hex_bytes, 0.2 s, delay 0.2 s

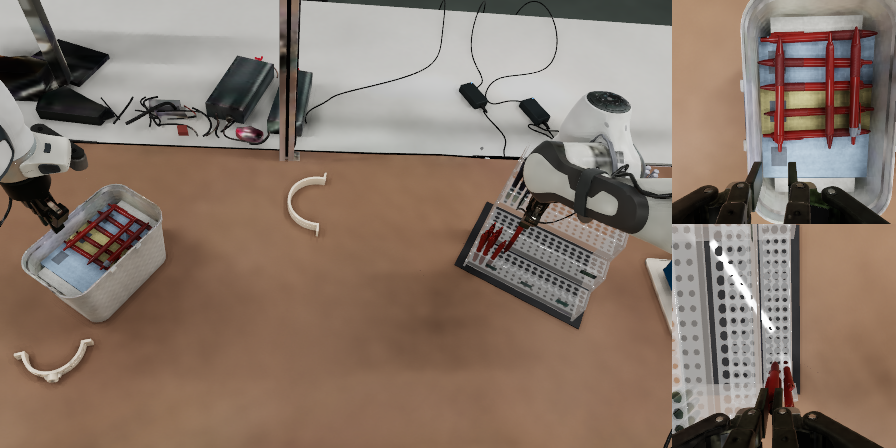R 495 881 644, 1 100 0, -50 0 -87, 8. L -478 874 577, 0 100 0, 85 0 -53, 25. Camera 1097, 7 82 57, 100 -9 0

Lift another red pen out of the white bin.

7DA806815800800800FF38FB826878841804808B69
